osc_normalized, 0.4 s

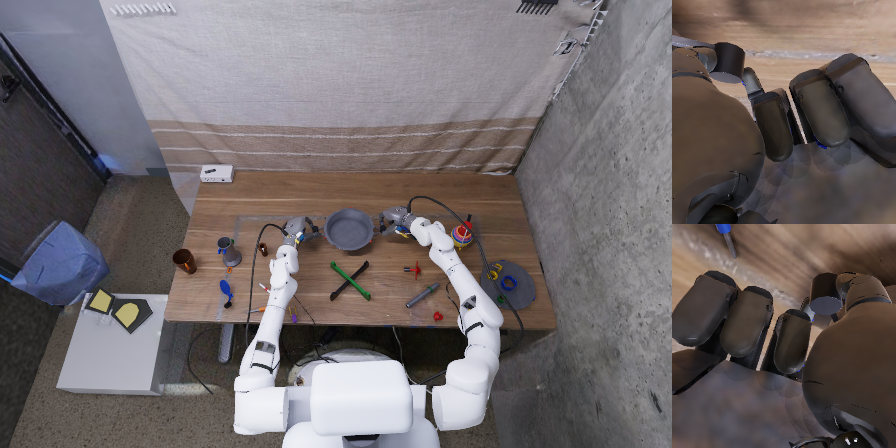R 710 -139 75, -1 25 -97, -100 0 1, 25, tips -48 -148 231, -47 -179 231, -22 -142 136, 2 -144 130, 17 -149 127. L 710 140 76, 23 -43 -87, 87 50 -2, 23, tips -71 153 214, -70 186 215, -40 150 120, -16 154 117, 1 158 112. Camera -108 40 1402, 54 1 -84, -1 -100 -2

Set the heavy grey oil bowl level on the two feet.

[-0.326, 0.000, 0.121, -0.008, 0.003, -0.097, 1.00, 0.000, 0.000, 0.000, 0.000, 0.000, 0.000, 0.000, 0.000, 0.000, 0.000, 0.000, 0.000, 0.000, 0.000, 0.000, -0.232, -0.005, 0.123, 0.004, 0.005, -0.092, 1.00, 0.000, 0.000, 0.000, 0.000, 0.000, 0.000, 0.000, 0.000, 0.000, 0.000, 0.000, 0.000, 0.000, 0.000, 0.000]
